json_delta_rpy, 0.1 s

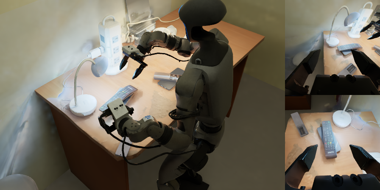R 330 7 131, 22 69 -69, 95 -30 1, 82. L 231 273 170, 88 -39 -28, -38 -92 8, 82. Camera -218 807 898, 37 -63 -68, -86 -51 0

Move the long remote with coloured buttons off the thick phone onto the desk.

{"right": {"position": {"x": 1.1, "y": 9.8, "z": -5.2}, "rotation": {"roll": -1.1, "pitch": 0.7, "yaw": 1.8}}}
